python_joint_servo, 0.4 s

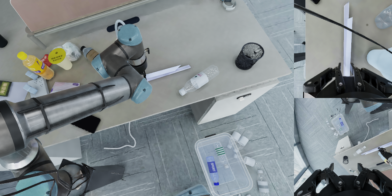R joints 45 -128 109 -94 -70 -41, 371 -358 434, 50 -1 -87, -1 100 -2, 88. L joints 59 -67 107 -130 -90 27, 550 129 42, 0 0 -100, 85 53 -1, 37. Camera 215 -89 788, 30 21 -93, 28 -95 -13
right.servo_j([0.792, -2.226, 1.908, -1.648, -1.230, -0.718])
right.gripper.move(0.088)
left.servo_j([1.031, -1.177, 1.875, -2.261, -1.576, 0.471])
left.gripper.move(0.037)

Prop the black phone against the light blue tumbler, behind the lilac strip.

left.servo_j([1.003, -1.236, 1.871, -2.198, -1.575, 0.443])
